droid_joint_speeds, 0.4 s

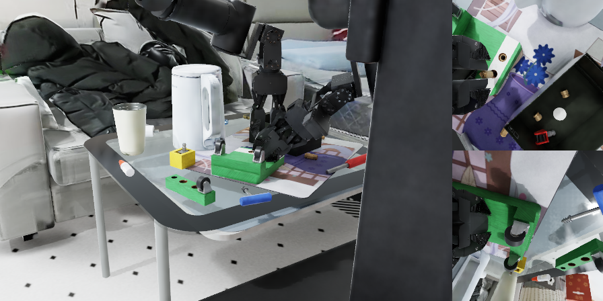R joints -1 -41 76 -113 81 35 27, 248 -12 43, 57 44 -69, 44 55 71, 0. L joints -61 12 -97 -85 134 39 70, 278 -53 70, 0 0 -100, -51 -86 0, 14. Camera -527 573 387, 80 -50 -33, -53 -85 0

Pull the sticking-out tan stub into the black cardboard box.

[0.00, -0.05, 0.01, -0.17, 0.08, 0.02, 0.18, 1.00, 0.00, 0.07, 0.07, -0.18, 0.02, -0.02, 0.00, 1.00]
